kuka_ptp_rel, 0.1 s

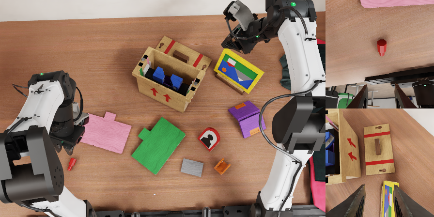R joints -3 126 125 -70 -31 -47, 497 -181 204, 31 51 -80, 77 -63 -10, 35. L joints 6 104 70 -83 -14 22, 207 313 97, -47 18 -87, -34 -94 -1, 32. Camera 24 31 896, 36 -1 -93, -4 -100 0

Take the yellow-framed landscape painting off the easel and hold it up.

R: PTP_REL {A1 -2.00, A2 -1.20, A3 -1.87, A4 -0.54, A5 -1.37, A6 -1.63}
R: GRIP(34.3)
